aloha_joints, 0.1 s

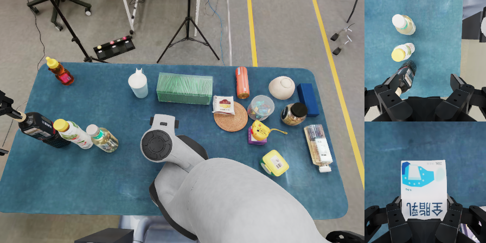R joints 31 10 -2 -146 -33 170 19, 434 18 99, 28 5 -96, -5 -100 -6, 59. L joints 23 -32 -3 -140 -1 108 66, 358 376 365, -1 0 -100, -100 1 1, 85. Camera 230 -57 839, 37 1 -93, 6 -100 1
[0.393, -0.558, -0.050, -2.440, -0.025, 1.878, 1.153, 1.00, 0.544, 0.182, -0.039, -2.545, -0.573, 2.972, 0.335, 0.69]

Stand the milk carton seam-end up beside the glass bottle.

[0.393, -0.558, -0.050, -2.440, -0.025, 1.878, 1.153, 1.00, 0.440, 0.127, 0.152, -2.494, -0.141, 2.846, 0.076, 0.22]
